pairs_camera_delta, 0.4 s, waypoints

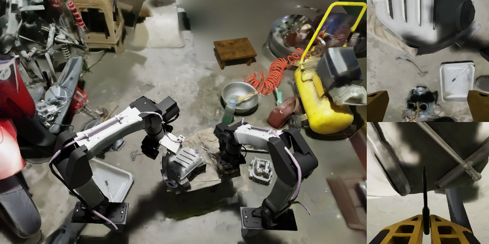R 199 211 980, 2 73 68, 99 -12 10, 5. L -90 91 876, 7 52 85, -45 78 -44, 78. Camera 985, 2 -56 -83

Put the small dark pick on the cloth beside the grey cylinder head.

R: position x=-106 y=-97 z=+44 rotation rx=+4.5 ry=+12.1 rz=+21.2 grip=-5 | L: position x=+0 y=+0 z=+0 grip=+1
